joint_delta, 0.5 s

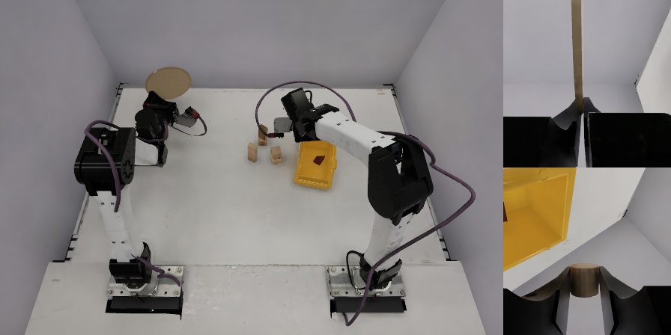R joints 26 111 82 -36 35 -64, 439 -225 149, 57 -34 -75, 81 5 59, 30. L joints 0 123 57 67 2 94, 562 340 159, 100 -1 -2, -2 0 -100, 5. Camera -115 15 870, 49 0 -87, 0 -100 0

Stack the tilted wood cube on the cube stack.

R619526542429549237489 L500500500500500500495
